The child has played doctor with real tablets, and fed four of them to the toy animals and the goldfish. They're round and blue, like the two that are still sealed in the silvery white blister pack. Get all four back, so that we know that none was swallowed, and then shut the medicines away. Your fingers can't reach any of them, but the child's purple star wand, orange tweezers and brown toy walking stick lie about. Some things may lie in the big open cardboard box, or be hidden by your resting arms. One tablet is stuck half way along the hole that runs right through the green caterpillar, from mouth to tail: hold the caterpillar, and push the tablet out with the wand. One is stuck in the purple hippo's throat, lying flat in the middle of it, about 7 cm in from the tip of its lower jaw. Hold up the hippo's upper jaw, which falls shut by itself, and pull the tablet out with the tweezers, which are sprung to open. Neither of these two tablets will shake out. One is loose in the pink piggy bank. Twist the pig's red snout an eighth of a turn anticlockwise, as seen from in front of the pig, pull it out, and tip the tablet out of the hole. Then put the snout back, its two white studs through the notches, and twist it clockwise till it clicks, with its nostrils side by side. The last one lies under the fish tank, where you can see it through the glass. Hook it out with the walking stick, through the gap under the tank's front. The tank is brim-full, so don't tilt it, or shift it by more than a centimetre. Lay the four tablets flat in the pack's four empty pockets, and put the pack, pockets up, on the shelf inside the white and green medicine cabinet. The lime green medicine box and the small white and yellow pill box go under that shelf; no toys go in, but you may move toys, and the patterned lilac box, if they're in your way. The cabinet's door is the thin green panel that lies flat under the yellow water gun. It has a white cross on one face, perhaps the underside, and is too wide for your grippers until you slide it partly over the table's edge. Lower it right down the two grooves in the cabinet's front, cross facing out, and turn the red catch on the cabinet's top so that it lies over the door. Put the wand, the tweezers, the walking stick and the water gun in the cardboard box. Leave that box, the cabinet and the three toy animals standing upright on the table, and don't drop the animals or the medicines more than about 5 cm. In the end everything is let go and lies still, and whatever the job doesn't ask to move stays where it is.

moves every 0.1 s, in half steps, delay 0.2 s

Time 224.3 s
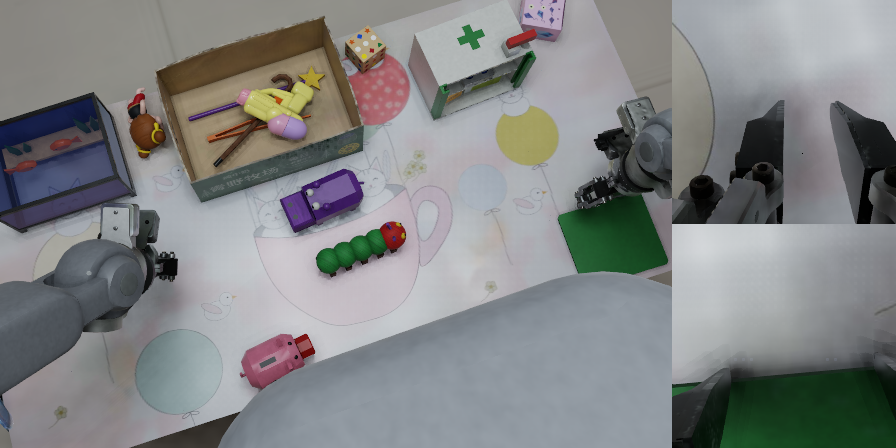C575 R607804337499600500595501530067e632650298 L430788310502596526600499497022e384653243

R511500466
R509502471
R506502477
R506502477e501490504
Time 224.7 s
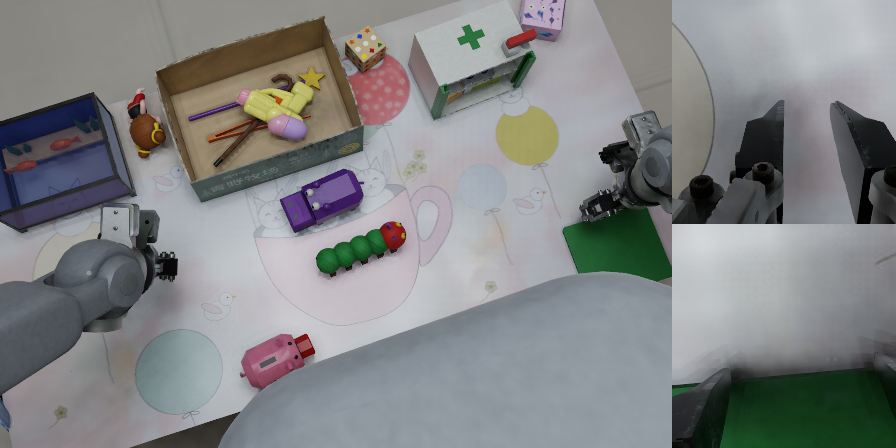C575 R609805332499600500595501530067e634648297 L430788310502596526600499497022e384653243

R506500477e501490504
R507500479
R504500483
R503500488
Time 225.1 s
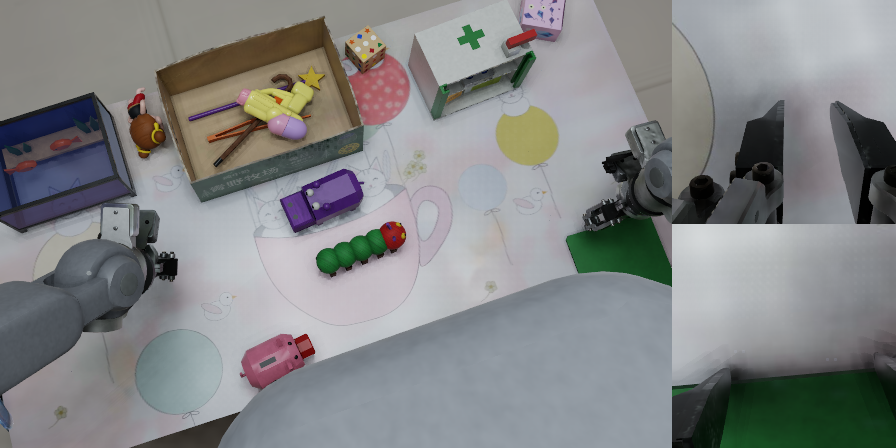C575 R610805328499600500595501530067e634647297 L430788310502596526600499497022e384653243

R502502490
R501502494
R501502494
R501502494
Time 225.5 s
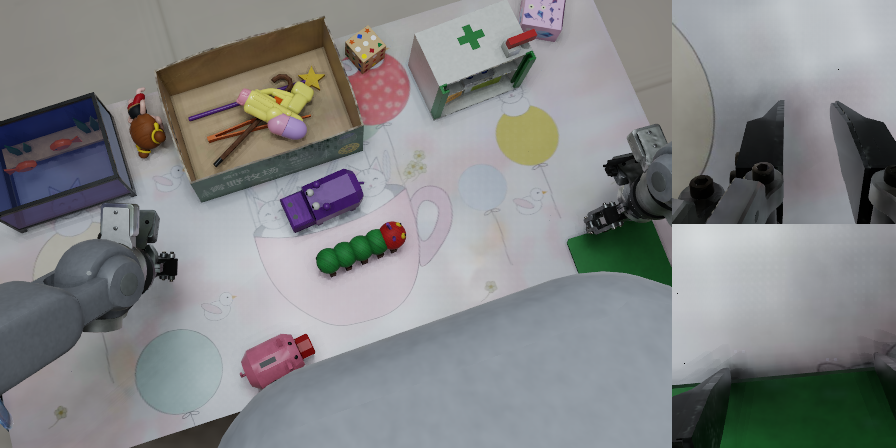C575 R610805327499600500595501530067e635647296 L430788310502596526600499497022e384653243

R501502494
R501500494
hold
hold
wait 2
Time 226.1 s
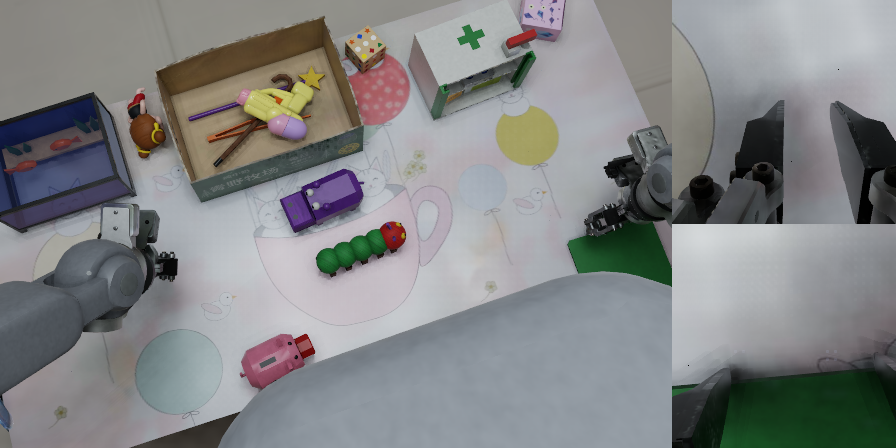C575 R610805327499600500595501530068e635646296 L430788310502596526600499497022e384653243

R500466498505496497500
R502434499508490494500
R500438492516480494495
R498458483523474491495
R501474461521472491491
R503478455519472490493
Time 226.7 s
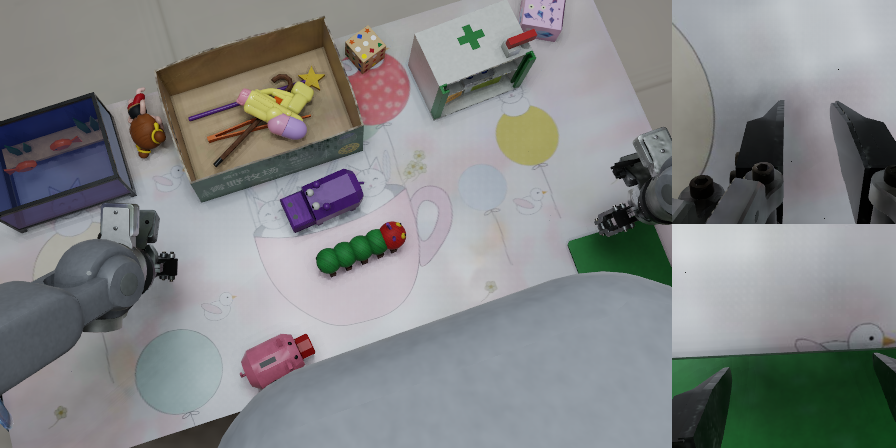C575 R612795327505599510592492539065e639639293 L430788310502596526600499497022e384653243

R508480461519472488491
R504482460519472488494
R504486458519472488491
R506488458519472488493
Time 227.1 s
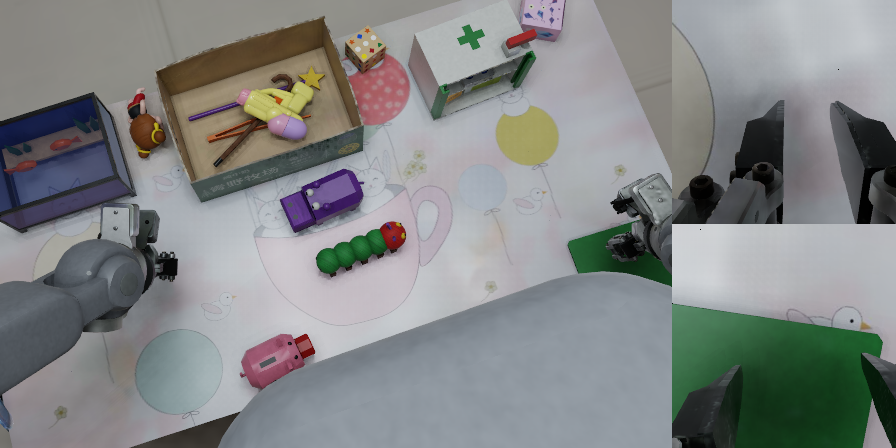C575 R613790321509595530579475556054e642635289 L430788310502596526600499497022e384653243

R509492457519472488490
R506494458519472488493
R505500456519472488491
R506504458519472488494
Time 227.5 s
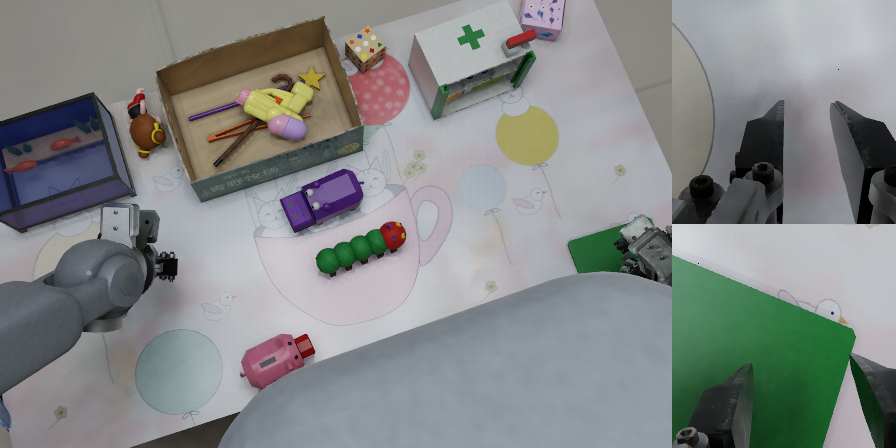C575 R615786315510588547563458565043e642637288 L430788310502596526600499497022e384653243

R510510459519472488491
R512510462519472488493
R512514460520472486490e489556479
R512518462520472486493e488562474
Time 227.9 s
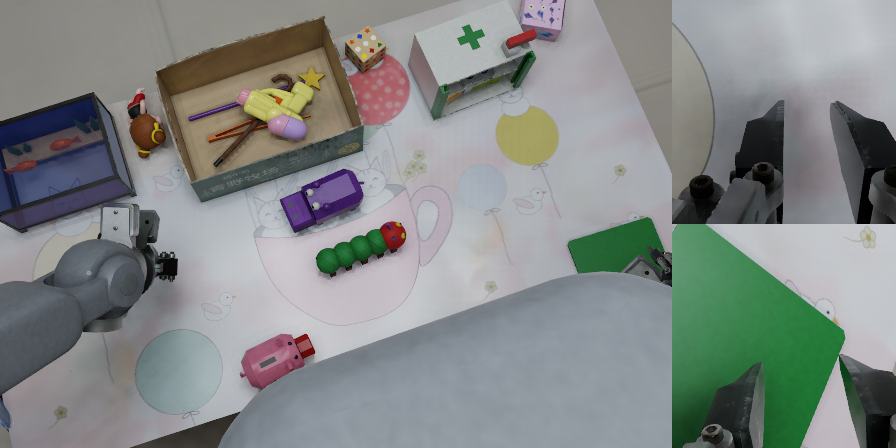C575 R616786309506578562546443568034e640645287 L430788310502596526600499497022e384653243

R512522462522472487493
R511522466522472487500
R512528462520470486500
R511528466522470487500
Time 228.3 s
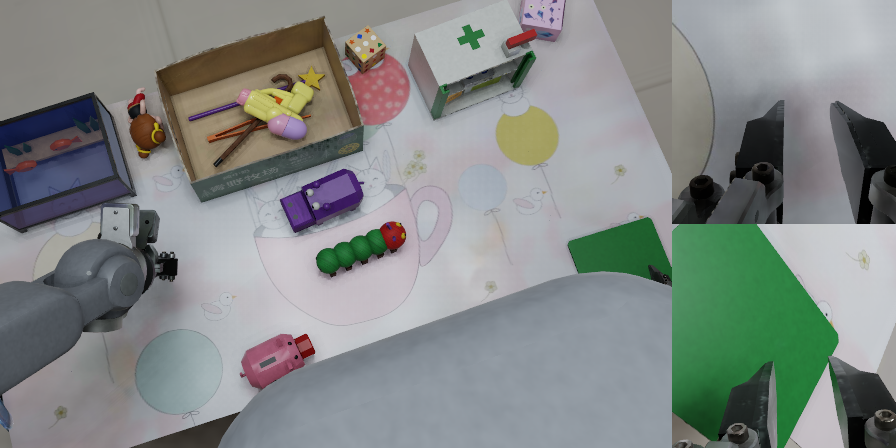C575 R618789303499567575527428564025e637657282 L430788310502596526600499497022e384653243

R511532466522470487500e476568438
R509534465522470487500e475566428
R517530471522476487500
R512526476517478488500
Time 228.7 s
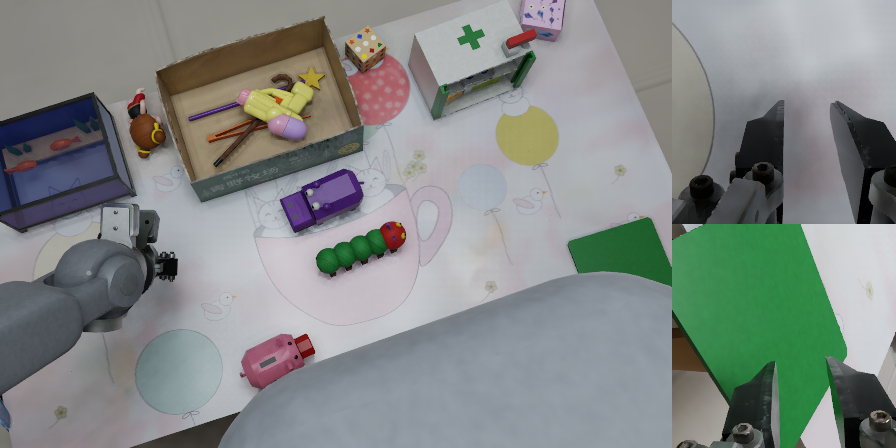C575 R619793297488556582510419557025e632669275 L430788310502596526600499497022e384653243

R506522483515482491500
R504514491510490494500e489520452
R502512490507490496500e494514451
R512508495508494494500
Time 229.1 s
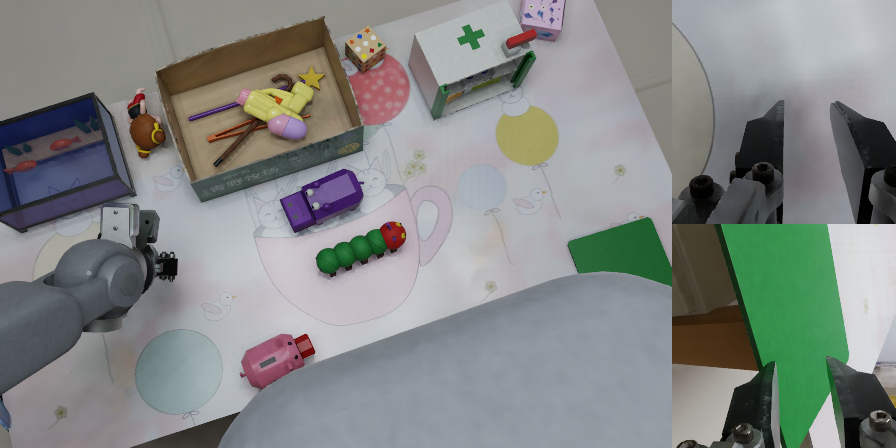C575 R620798292479547585496412548025e626680263 L430788310502596526600499497022e384653243

R508510492510492494500
R500512492509490496500
R500514490507490496500
R506510493507492496500
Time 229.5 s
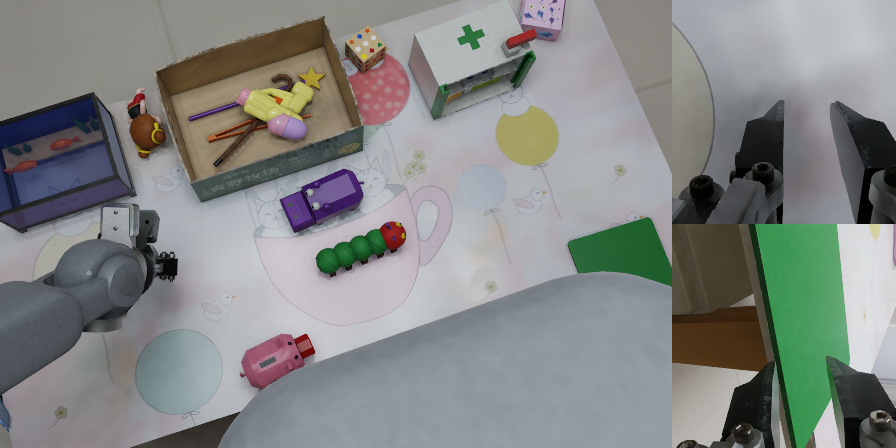C575 R621800290475543587491410542025e623683255 L430788310502596526600499497022e384653243

R507504498505496497500
R506500501
R501500504
hold
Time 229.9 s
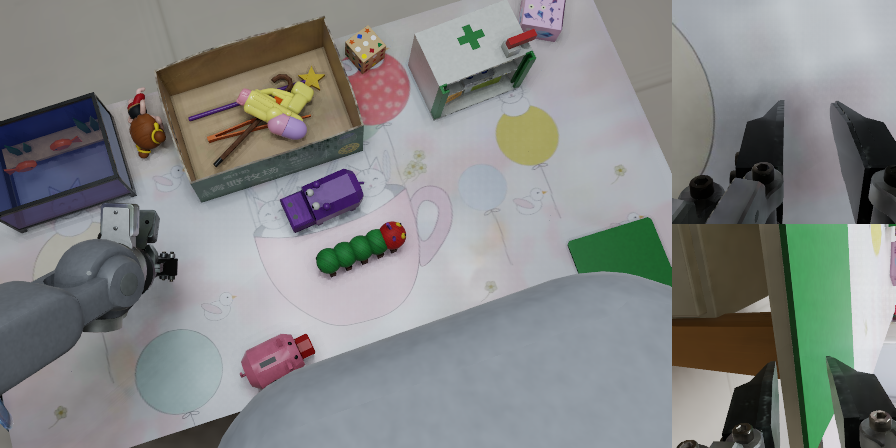C575 R622801289473541587488409540025e619687249 L430788310502596526600499497022e384653243

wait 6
R494508515
R490518531
R488518540
R488516538
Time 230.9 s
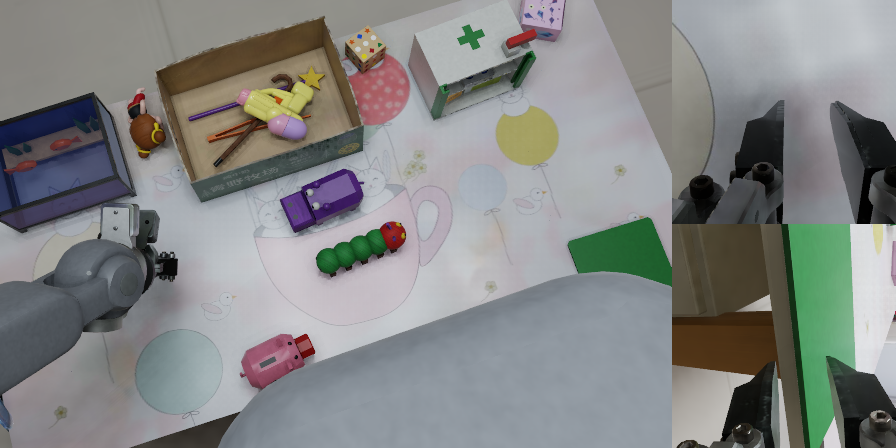C575 R621802291473542587488409540025e619687250 L430788310502596526600499497022e384653243

R490514531
R491512527e493506494
R496496517e518486502
R509476513
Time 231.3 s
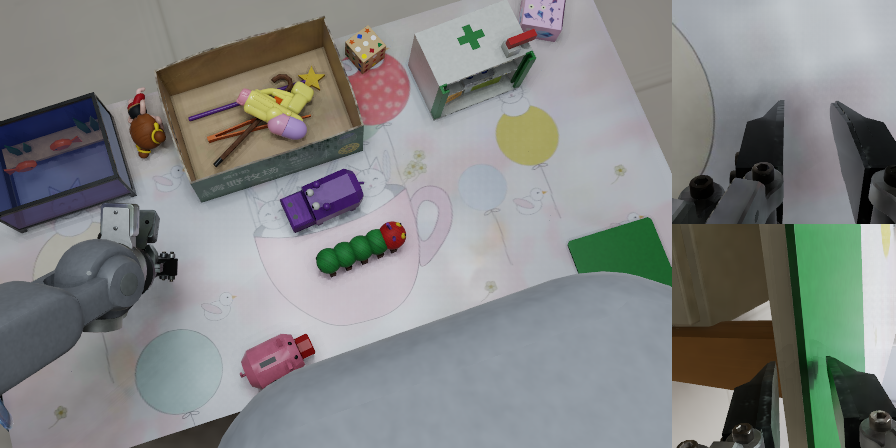C575 R618806297471542586488409540025e617689251 L430788310502596526600499497022e384653243

R507472504500502498495
R501472504500500500495
R497472503500500502494
R499470504e539462501
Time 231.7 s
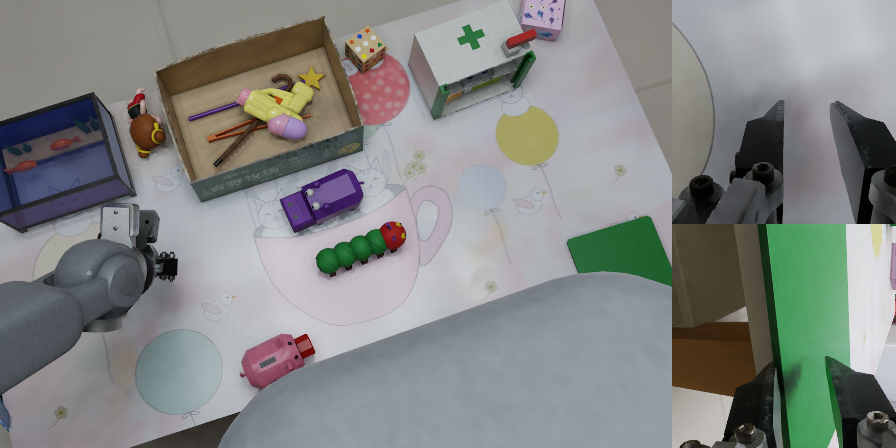C575 R619802300473541587487409539022e621685253 L430788310502596526600499497022e384653243

R500470502500500500495e538460497
R509470504
R503472505500502500495
R499472504
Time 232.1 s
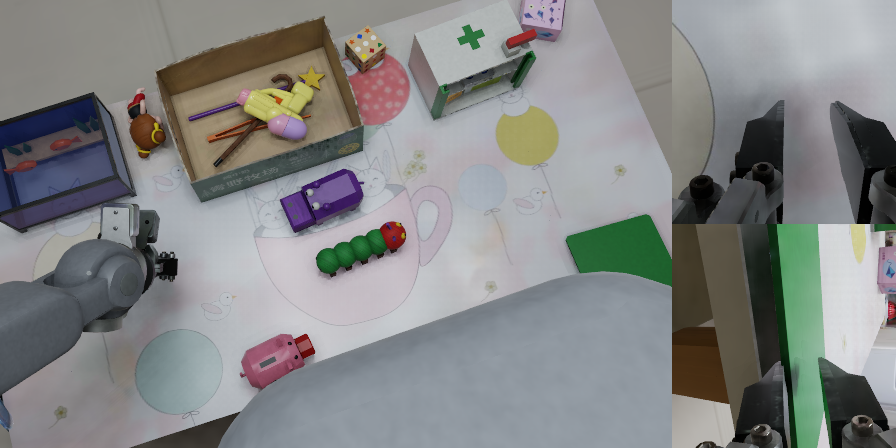C575 R618796301473541587487409539016e628678255 L430788310502596526600499497022e384653243

R500482502498500500486
R502492499498500500487e512486493
R502498499500502500493e505494487
R505500497
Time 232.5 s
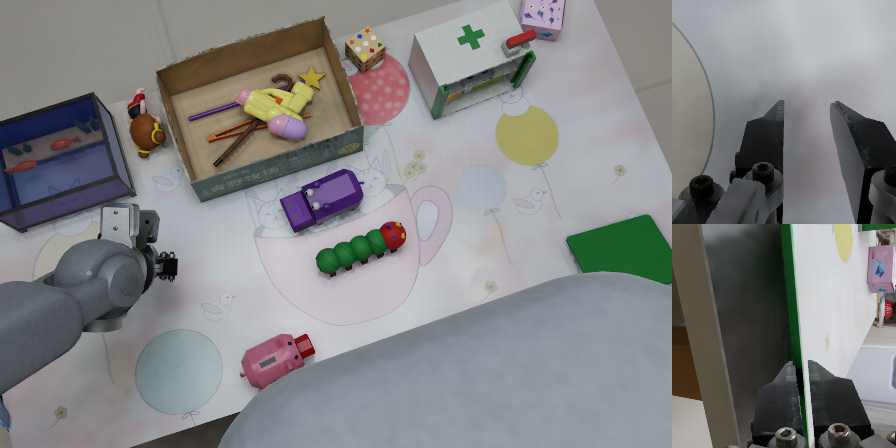C575 R618793301473541587487409539006e631674256 L430788310502596526600499497022e384653243

hold
hold
R503470497
R503440497
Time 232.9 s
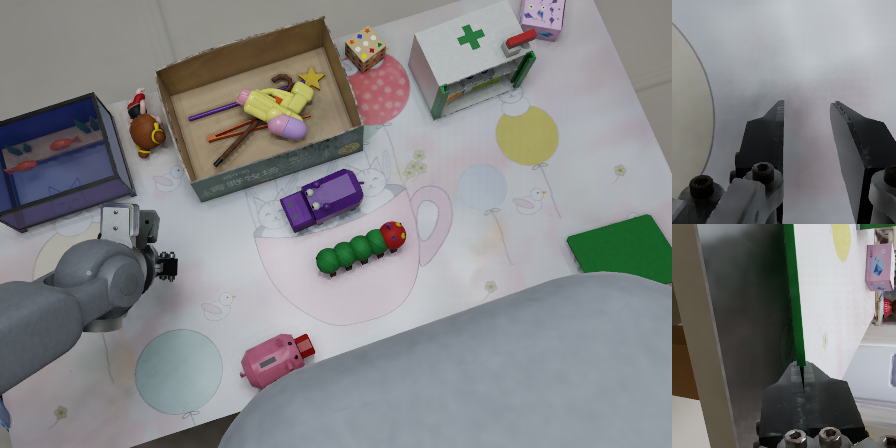C575 R618793302473541587488409539004e633672256 L430788310502596526600499497022e384653243

R504452501
R501480502
R496496499e504494491
R500498500e504496491
